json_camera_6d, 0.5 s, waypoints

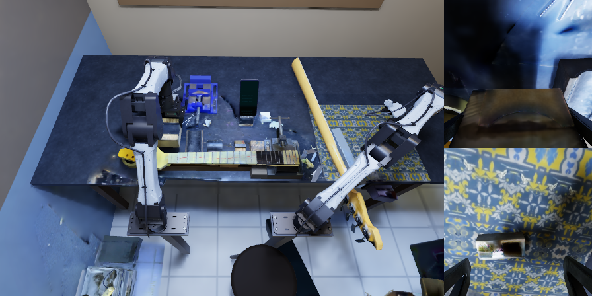R 672 -53 952, 4 44 90, 97 -23 7, 89. L -207 -96 950, -1 71 70, 100 1 0, 86. Camera 873, 1 -49 -87
{"right": {"position": [0.672, -0.053, 0.952], "rotation": [-0.241, -0.868, 0.434, 0.970, -0.235, 0.068], "gripper": 0.089}, "left": {"position": [-0.207, -0.096, 0.950], "rotation": [0.010, -0.702, 0.712, 1.000, 0.013, -0.001], "gripper": 0.086}}

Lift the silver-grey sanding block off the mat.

{"right": {"position": [0.659, -0.036, 0.950], "rotation": [-0.227, -0.848, 0.479, 0.973, -0.184, 0.136], "gripper": 0.087}, "left": {"position": [-0.207, -0.099, 0.950], "rotation": [0.011, -0.711, 0.703, 1.000, 0.014, -0.001], "gripper": 0.067}}
